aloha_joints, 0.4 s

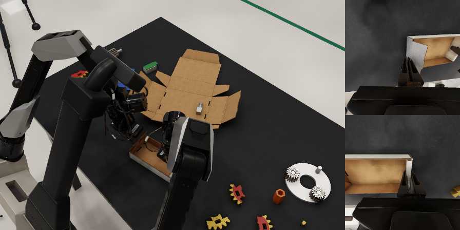R joints 41 107 -75 31 -24 27, 304 -114 18, 14 -1 -99, 19 -98 4, 9. L joints -54 101 -66 21 20 -55, 266 62 44, 17 -20 -96, 16 -96 23, 0. Camera -106 -516 964, 45 47 -76, 72 -69 0
[-0.946, 1.754, -1.149, 0.375, 0.352, -0.957, 0.00, 0.713, 1.865, -1.301, 0.545, -0.415, 0.466, 0.09]

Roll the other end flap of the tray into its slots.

[-0.993, 1.812, -1.326, 0.567, 0.413, -1.012, 0.00, 0.713, 1.865, -1.301, 0.545, -0.415, 0.466, 0.00]
